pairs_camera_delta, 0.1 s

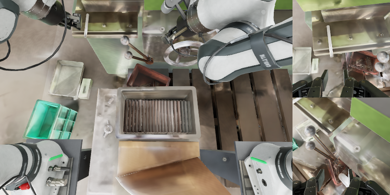R 89 -240 594, -33 -12 94, 74 -65 17, 50. L -265 -259 564, 7 -11 99, 99 12 -5, 34. Camera 723, -2 -29 -96

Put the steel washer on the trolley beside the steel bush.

R: position x=+23 y=-24 z=+16 rotation rx=+4.4 ry=-2.1 rz=+4.4 grip=-1 | L: position x=+0 y=+0 z=+0 grip=-1
